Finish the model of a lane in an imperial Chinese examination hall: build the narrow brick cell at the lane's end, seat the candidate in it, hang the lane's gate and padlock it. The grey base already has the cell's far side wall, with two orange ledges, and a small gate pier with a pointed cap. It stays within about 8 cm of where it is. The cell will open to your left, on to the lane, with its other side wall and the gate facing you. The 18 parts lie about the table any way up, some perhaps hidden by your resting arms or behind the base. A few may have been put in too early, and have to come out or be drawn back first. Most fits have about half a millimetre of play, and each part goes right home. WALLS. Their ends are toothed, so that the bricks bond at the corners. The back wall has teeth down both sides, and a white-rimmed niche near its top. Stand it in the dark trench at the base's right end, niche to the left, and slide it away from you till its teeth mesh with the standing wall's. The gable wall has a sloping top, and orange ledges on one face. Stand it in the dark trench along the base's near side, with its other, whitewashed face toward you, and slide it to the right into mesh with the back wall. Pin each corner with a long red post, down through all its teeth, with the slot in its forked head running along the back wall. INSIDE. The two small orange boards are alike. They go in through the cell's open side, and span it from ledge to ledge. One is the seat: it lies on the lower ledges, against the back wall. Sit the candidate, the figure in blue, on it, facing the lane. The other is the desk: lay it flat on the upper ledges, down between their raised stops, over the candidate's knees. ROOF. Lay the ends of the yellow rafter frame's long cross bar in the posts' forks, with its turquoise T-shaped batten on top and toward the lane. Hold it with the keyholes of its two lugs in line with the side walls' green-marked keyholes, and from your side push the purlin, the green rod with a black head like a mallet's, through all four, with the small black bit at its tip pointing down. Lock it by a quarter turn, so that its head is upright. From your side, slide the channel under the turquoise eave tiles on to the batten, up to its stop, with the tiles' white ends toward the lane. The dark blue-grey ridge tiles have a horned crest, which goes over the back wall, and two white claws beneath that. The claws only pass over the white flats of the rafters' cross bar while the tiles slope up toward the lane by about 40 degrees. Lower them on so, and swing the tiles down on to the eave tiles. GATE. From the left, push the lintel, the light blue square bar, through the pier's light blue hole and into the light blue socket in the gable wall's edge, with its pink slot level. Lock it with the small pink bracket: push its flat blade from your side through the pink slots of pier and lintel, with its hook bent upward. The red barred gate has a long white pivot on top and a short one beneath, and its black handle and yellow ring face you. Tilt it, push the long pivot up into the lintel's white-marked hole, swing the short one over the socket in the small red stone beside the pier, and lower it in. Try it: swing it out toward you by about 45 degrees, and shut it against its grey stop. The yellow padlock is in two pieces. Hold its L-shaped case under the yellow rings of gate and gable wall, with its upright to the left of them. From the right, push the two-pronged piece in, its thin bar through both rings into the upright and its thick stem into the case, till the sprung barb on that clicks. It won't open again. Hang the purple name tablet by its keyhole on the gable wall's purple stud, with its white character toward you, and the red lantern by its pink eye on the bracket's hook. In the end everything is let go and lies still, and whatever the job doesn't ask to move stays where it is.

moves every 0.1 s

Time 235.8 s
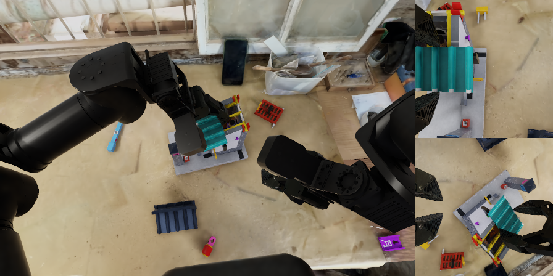C567 R535628287473587541543473586020e626561253 L504646320534594507409535476068e414599267

L499500506
L499500504
L499500504
L499500504
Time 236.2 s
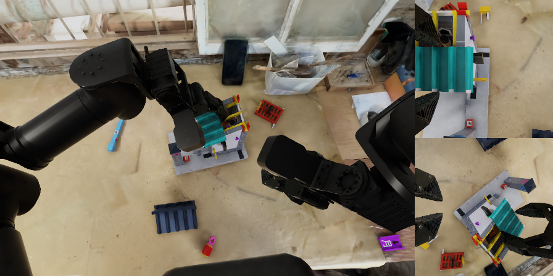C567 R535628287473587541543473586020e626561253 L504646322534594507409535476068e415598267

L499500505
L499500505
L500500504
L500501501
